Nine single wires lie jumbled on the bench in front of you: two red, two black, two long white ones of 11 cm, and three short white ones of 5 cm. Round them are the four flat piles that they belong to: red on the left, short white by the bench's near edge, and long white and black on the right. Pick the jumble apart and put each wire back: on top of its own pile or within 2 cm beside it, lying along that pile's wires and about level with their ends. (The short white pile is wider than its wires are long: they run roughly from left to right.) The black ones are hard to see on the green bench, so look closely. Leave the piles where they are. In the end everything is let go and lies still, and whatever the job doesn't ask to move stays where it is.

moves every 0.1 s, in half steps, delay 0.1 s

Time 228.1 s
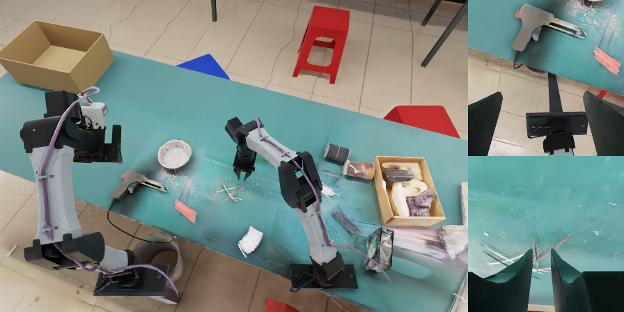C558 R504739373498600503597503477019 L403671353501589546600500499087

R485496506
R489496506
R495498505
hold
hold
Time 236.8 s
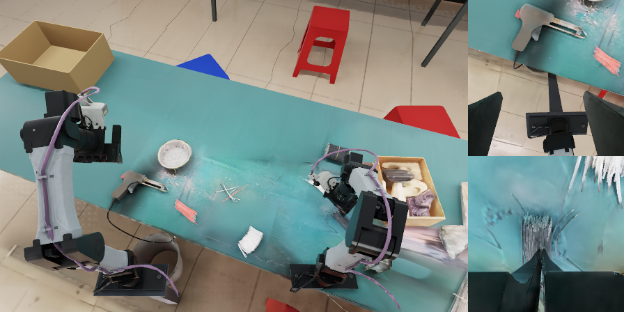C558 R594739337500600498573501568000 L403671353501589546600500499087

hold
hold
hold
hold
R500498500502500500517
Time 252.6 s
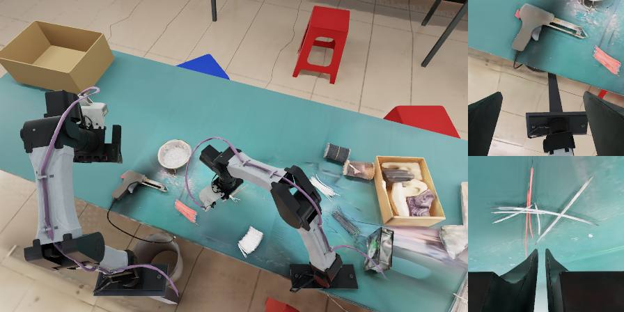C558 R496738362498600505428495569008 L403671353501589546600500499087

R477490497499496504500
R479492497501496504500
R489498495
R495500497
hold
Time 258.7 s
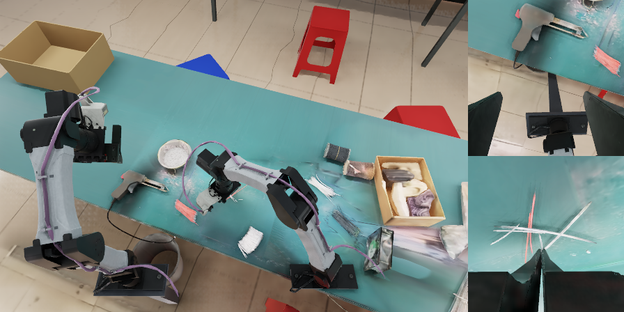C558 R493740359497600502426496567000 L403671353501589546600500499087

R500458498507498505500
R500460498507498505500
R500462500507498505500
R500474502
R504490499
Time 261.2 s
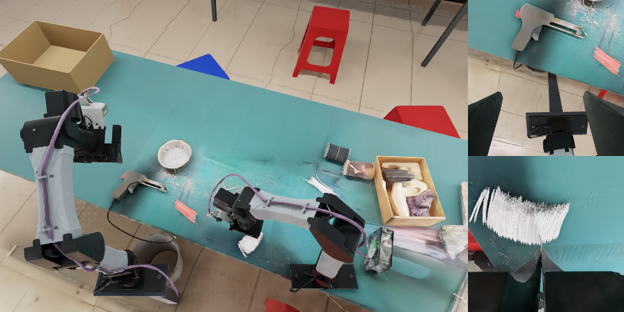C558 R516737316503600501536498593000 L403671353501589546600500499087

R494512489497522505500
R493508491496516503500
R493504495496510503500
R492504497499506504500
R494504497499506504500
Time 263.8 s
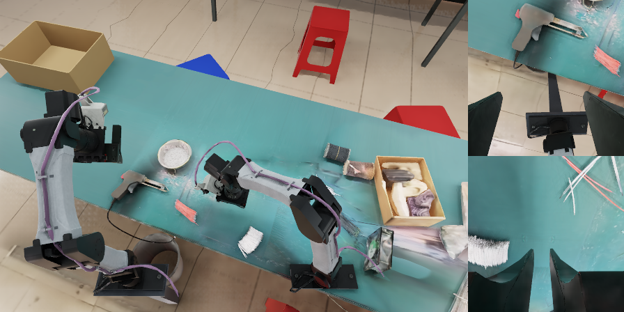C558 R503731341494600505525497597017 L403671353501589546600500499087

R489526554504470497500
R490518542504478499500
R496508527502486500500
R497502523502492500500
R497500519
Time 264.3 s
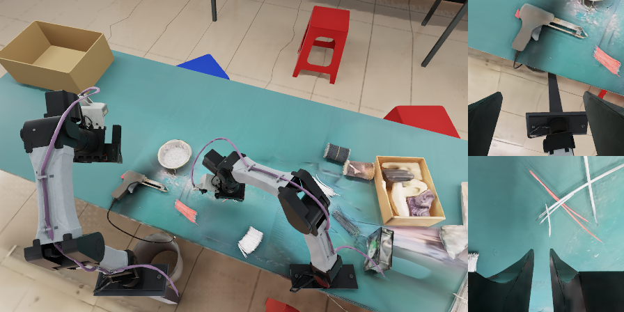C558 R501736350496600504508497600017 L403671353501589546600500499087

R498500516
R498502516
R500502516
R502502512
R501500508
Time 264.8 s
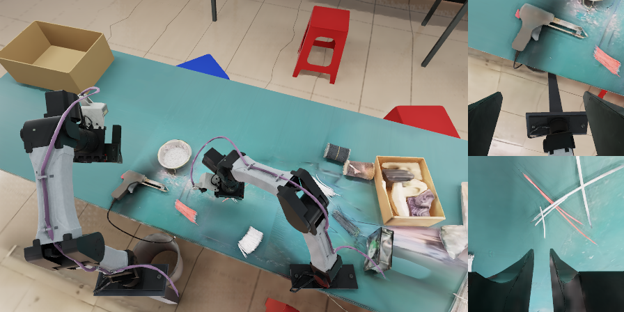C558 R501736351495600504506496600017 L403671353501589546600500499087

hold
hold
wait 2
R506510499500498498500
R510518501497496496500
R514532500495496493500
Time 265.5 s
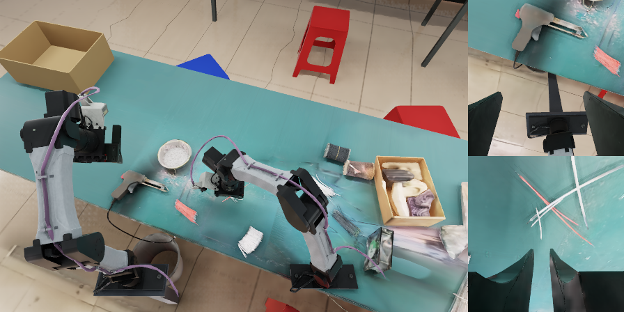C558 R500737352495600504505496600017 L403671353501589546600500499087

R518544498493496491500
R515542494493496491500
R513536490493496491500
R511526490495498493500
R509520491495498495500
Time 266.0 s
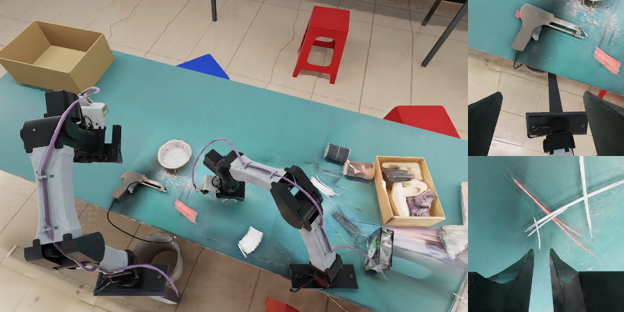C558 R502743352499600500503500600017 L403671353501589546600500499087

R507512493
R505508493
R505508493
R505508493
R505506493
R505506493
R507506495
R507506495
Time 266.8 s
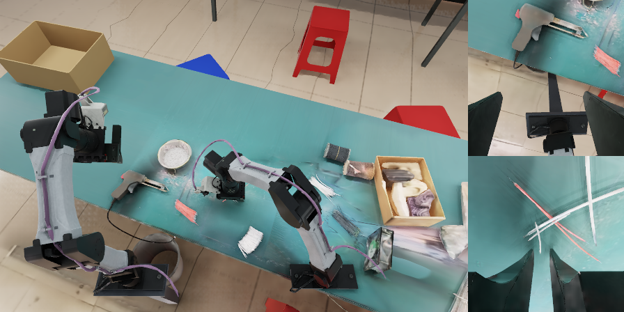C558 R503744352501600499502501600017 L403671353501589546600500499087

R505504495
hold
hold
R502504498500502500483
R502504498500502500483
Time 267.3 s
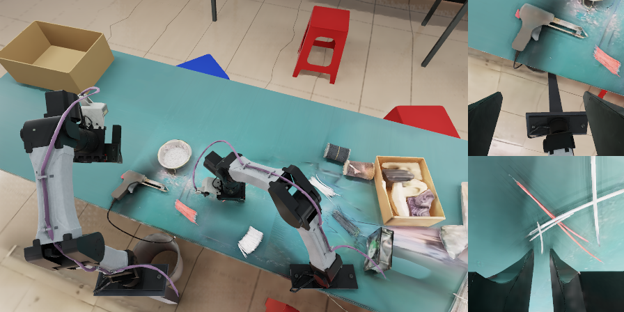C558 R503744352501600499502501600011 L403671353501589546600500499087

R501504496498502500494
R501504496
R499496496500502502500
R498488498
R494470501505502507500
R491450505510502513500
R492440489512502514500
R491430477513502518500
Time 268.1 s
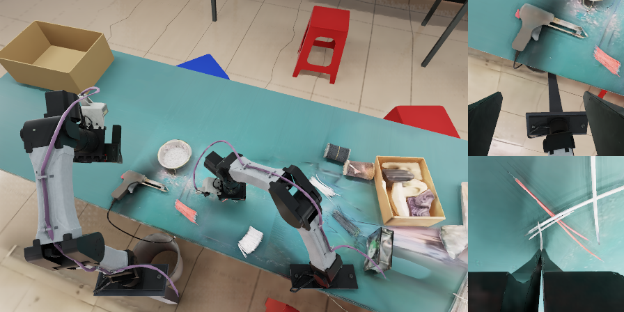C558 R504744352501600500502500600000 L403671353501589546600500499087

R489440481512502516500
R484456488510502513500
R485470494505502509500
R489474495505502507500
R488474498505502507500
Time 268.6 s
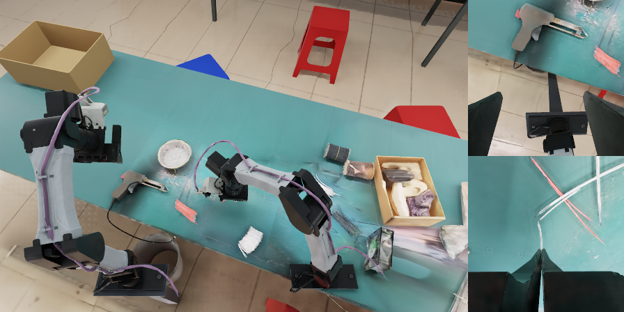C558 R504738350497600504502496600000 L403671353501589546600500499087

R488474498505502507500
R488476500505502507500
R492482499503502506500
R494490501
R496498501
hold
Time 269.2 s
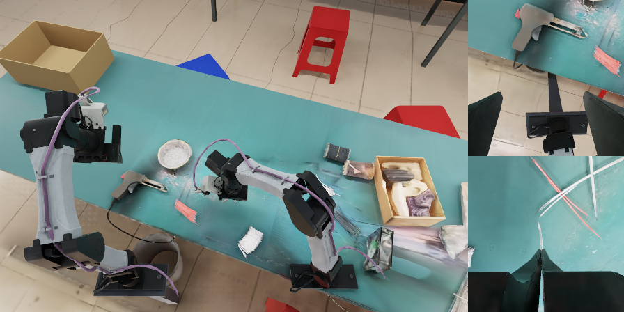C558 R503736349494600506503494600000 L403671353501589546600500499087

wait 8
R505488489500504500500
R509480475500510498500
R526470440497524496500
R542466409495534495500
R562482380493544491500
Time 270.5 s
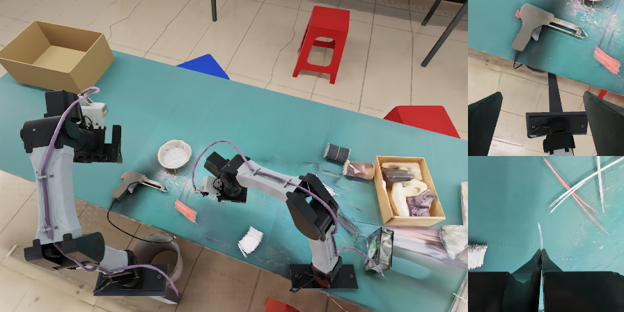C558 R502733346493600506507494600000 L403671353501589546600500499087

R569500369490552489500
R568524379490552487500
R561536399490550489500
R548544427492542489500
R533546449495534493500
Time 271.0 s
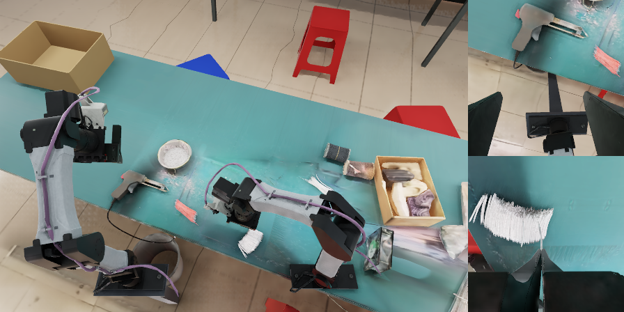C558 R513732321498600501533499594000 L403671353501589546600500499087

R524540466497526494500
R523532477497518494500
R520522485497512494500
R518518487497508494500
R517514490497506496500
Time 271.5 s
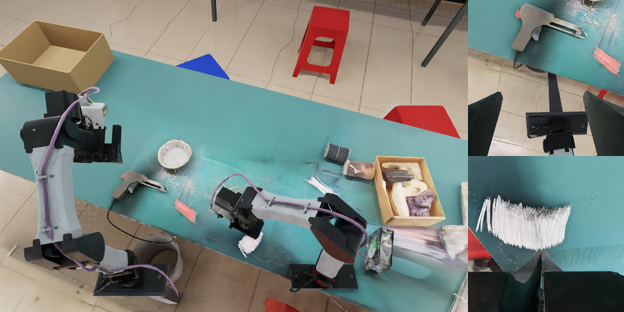C558 R515737316500600500545500589000 L403671353501589546600500499087

R517514492497504496500
R517512492
R517510494
R517510494
R514508496
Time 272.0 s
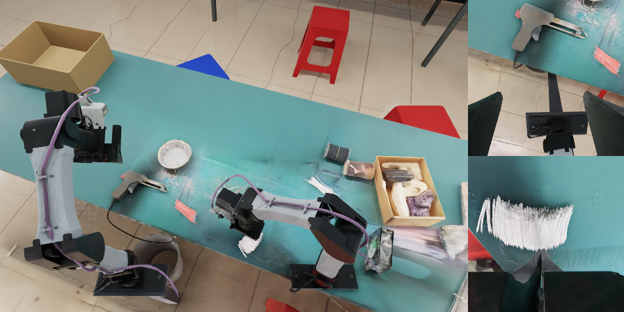C558 R516738316500600499546500589000 L403671353501589546600500499087

R508504499
hold
hold
hold
hold
R500500502502500500517
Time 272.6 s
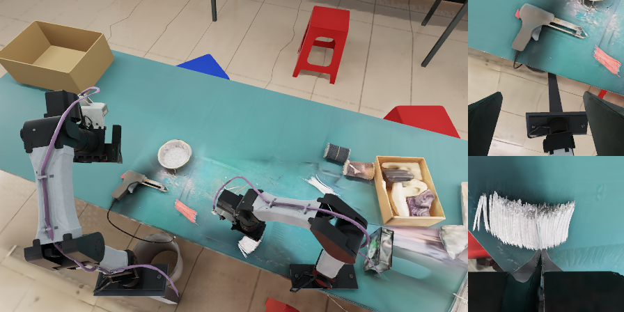C558 R517739315501600499547500588000 L403671353501589546600500499087

R500498502502500500517
R497488505503500504513
R495478505505500507500
R489468510505502507500
R488464516503504504500
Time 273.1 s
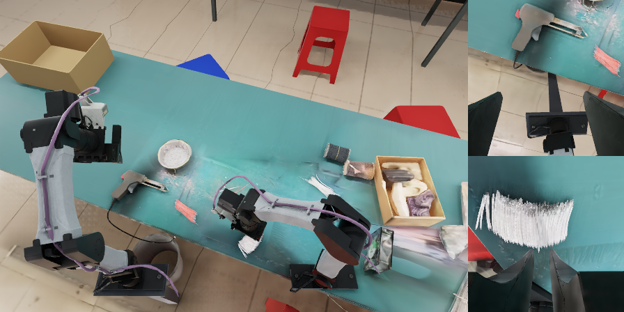C558 R516737315498600501547500588016 L403671353501589546600500499087

R471456540502510502500
R451446567503514504500
R431458599503518506500
R427478613500520502500
R424500620500520500500
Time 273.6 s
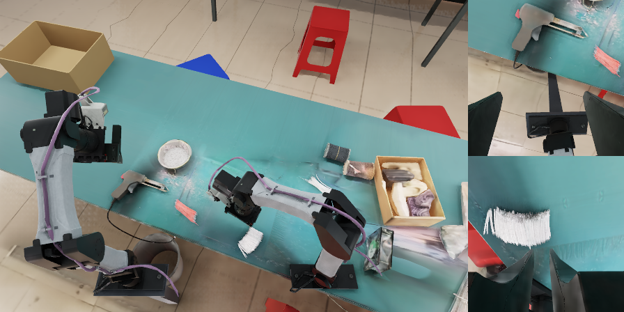C558 R509728327495600503555500584016 L403671353501589546600500499087

R422512622500520500500
R429526611500518500500
R436534604500518498500
R451540580498516498500
R458542562500514498500
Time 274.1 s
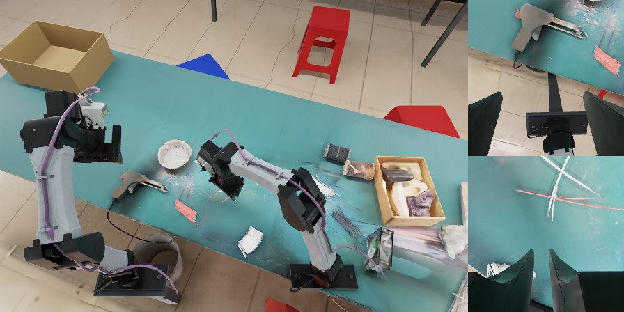C558 R495731351494600505566500575016 L403671353501589546600500499087

R475536538498510498500
R483528523498506498500
R492520513
R493514509
R495512507
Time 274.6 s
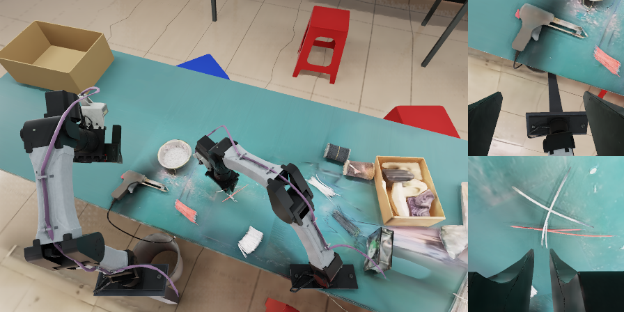C558 R491735356494600505570501572016 L403671353501589546600500499087

R495512507
R495514507
R495514507
R499512504
R498506502
hold
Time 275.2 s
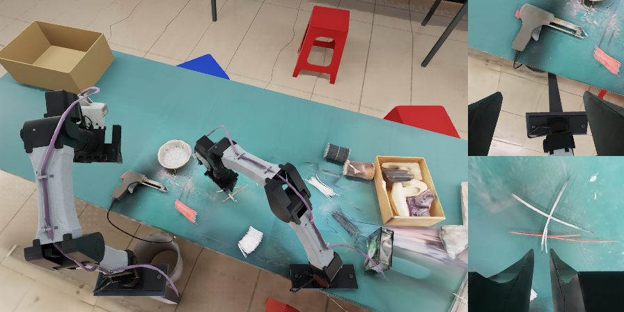C558 R490737357495600504570501572016 L403671353501589546600500499087

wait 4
R504506499
R508508499500502498500
R513516494497504494500
R519526491493504493500
R519530489493504493500
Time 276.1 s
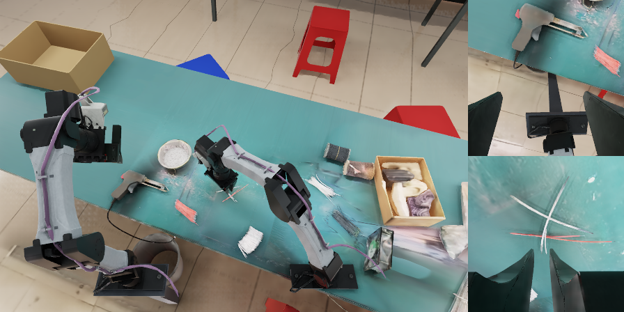C558 R490737357495600504570501571016 L403671353501589546600500499087

R520532487493504491500
R518528485493502493500
R514524488493502493500
R514520488495500495500
R513516490495500497500
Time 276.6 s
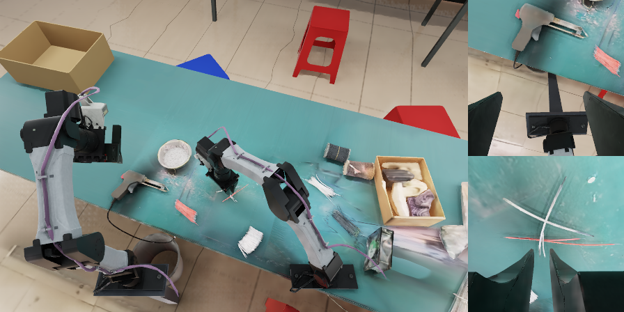C558 R492740357497600502572501570016 L403671353501589546600500499087

R511512490
R511512490
R507508493
R505504495
hold
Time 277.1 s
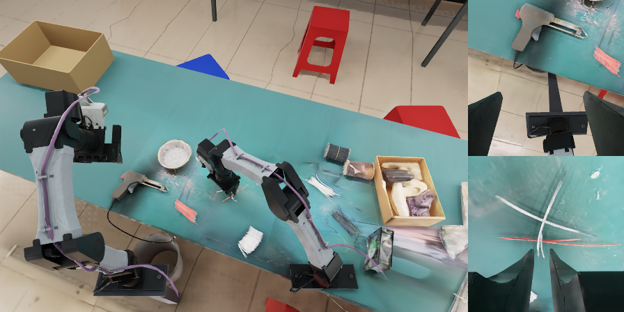C558 R493742356500600500572500569016 L403671353501589546600500499087

hold
R498496502
R498494502
R498494502
R498494502
R498494502
R498494502
R498496502
R498496502
R498496500
R498494500
R498496502
R498496502
R498496500
R498496500
R498496500
R498496502
R498496502
R496500501
R496502499500500498500
R495508497
R495512497497500496500
R498514498
R498514498
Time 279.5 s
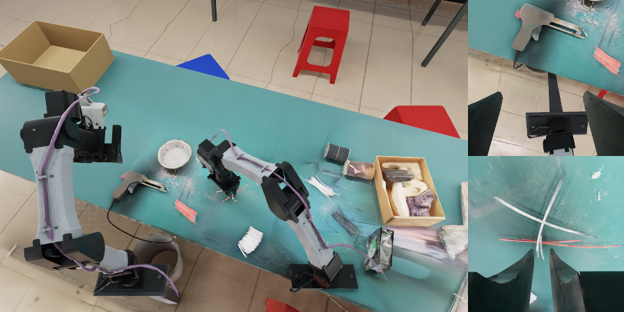C558 R493742356500600500572500569017 L403671353501589546600500499087

R498516498
R500516498
R499516496
R499516496
R499516496
R498516498
R498516498
R499514496
R499506496
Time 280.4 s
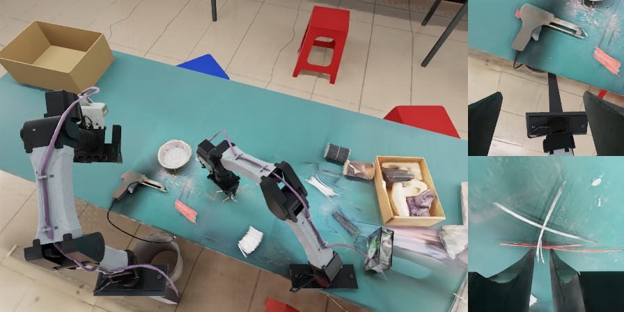C558 R493743356500600499572500569017 L403671353501589546600500499087

hold
R500502498
R500504498
R500504498
R501504496
R501504496
R501504496
R501504496
R501504496
R502504498
R504504497
R504504497
R504502497
R504502497
R504502497
R502504498
R504502497
R504502497
R502502498
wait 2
R502502498500500498484
R502504498498500498484
R500504498498500500494
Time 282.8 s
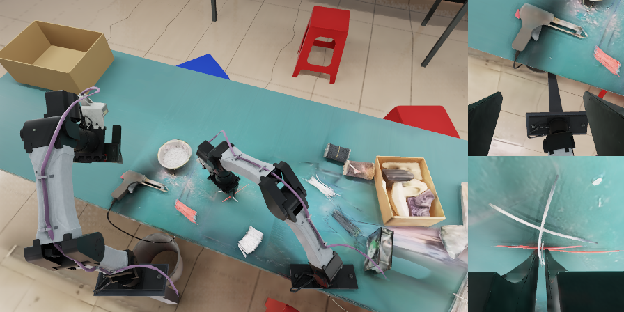C558 R494744356502600500572499569005 L403671353501589546600500499087

R498502498
R496494501500500502500
R496488501501500504500
R491468505505500507498
R489450508510500511498
R488440498512500514498
R486428488512500516498
R485430492512500516498
R482438504514500516498
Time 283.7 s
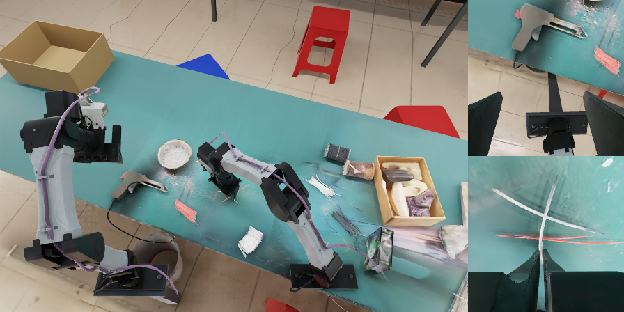C558 R495743353502600499572499570003 L403671353501589546600500499087

R488452512512502512498
R491458511510502511498
R490458512510502511498
R490458512510502511498
R491462511509502509498
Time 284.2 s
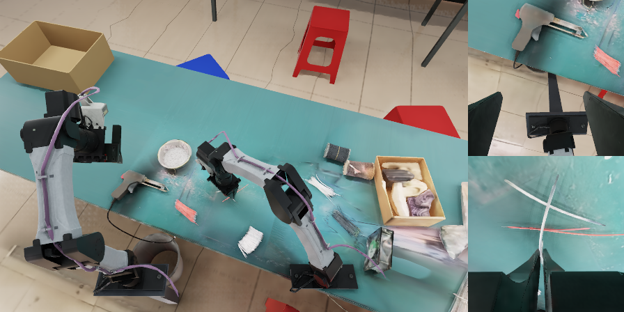C558 R493739353499600501572500570003 L403671353501589546600500499087

R493474509507500507498
R497488506
R499498504
hold
hold
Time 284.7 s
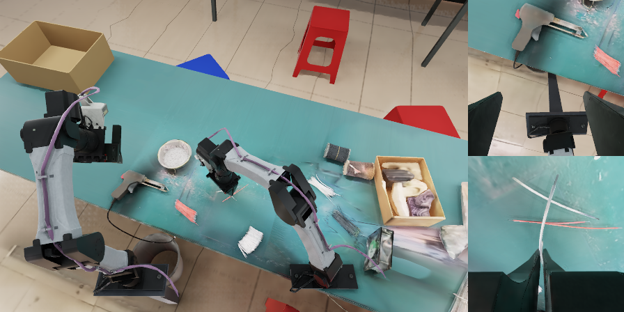C558 R492735354495600505572501569003 L403671353501589546600500499087

R509506493498500498498
R520510483497500496498
R534522469493500493498
R543530458493500491498
R535534465493500491498
R528532470493500493498
R516526482495500495498
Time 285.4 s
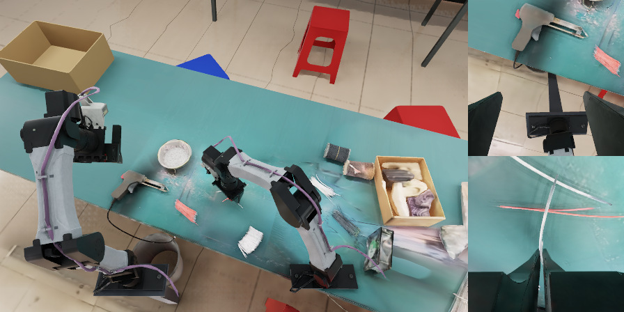C558 R498740348499600501572500569003 L403671353501589546600500499087

R510520486
R505512491
R505512491
R503508492
R503506492
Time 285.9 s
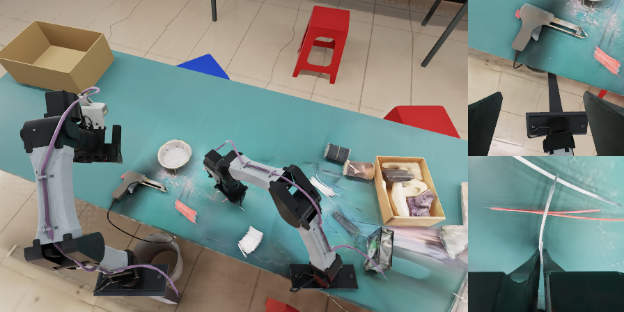C558 R500743347501600499572500569003 L403671353501589546600500499087

R501504494
R503504494
R501504494
R501504494
R501504494
R501504494
R501502496
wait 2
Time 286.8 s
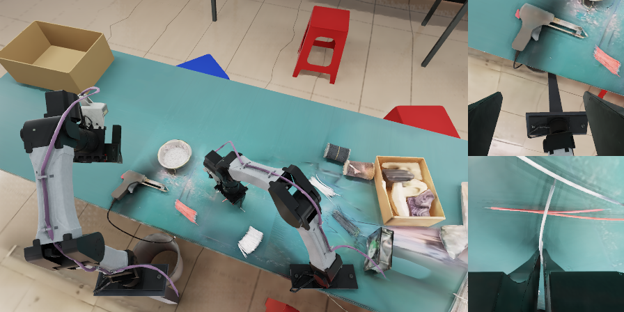C558 R500744346501600499572500569003 L403671353501589546600500499087

R502500498500500498515
R500500498500500500516
R498488502502500502512
R497478506505500505500
R490466516507504507500
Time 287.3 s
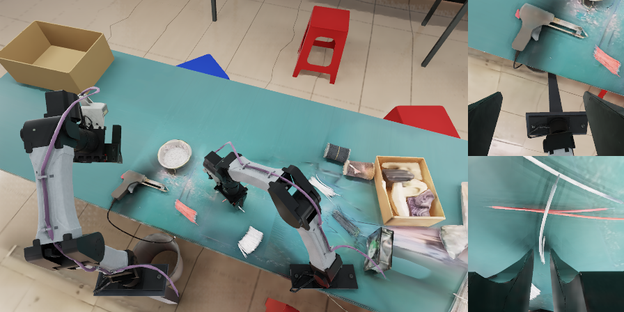C558 R500744345501600499572500569017 L403671353501589546600500499087

R485458524507508507500
R474460542507512507500
R461458564508516511500
R464478560507514509500
R482508543502512502500
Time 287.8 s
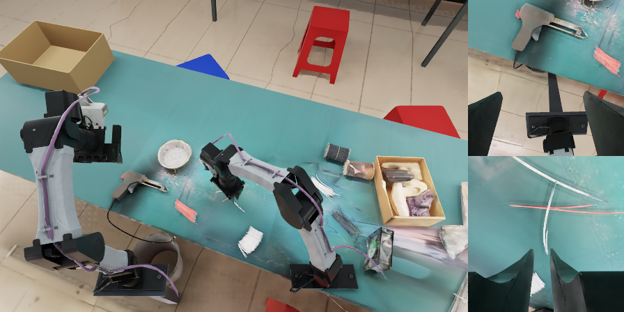C558 R496736349496600504574501567017 L403671353501589546600500499087

R497524523495508497500
R501522518495506497500
R499512518
R499510518
R498510516
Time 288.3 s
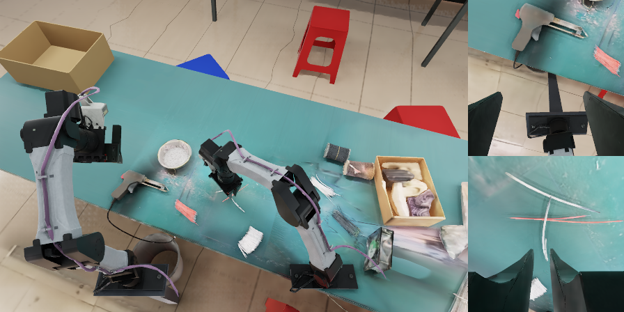C558 R493735353494600505576501564017 L403671353501589546600500499087

R500512516
R502510512
R501508506
hold
hold
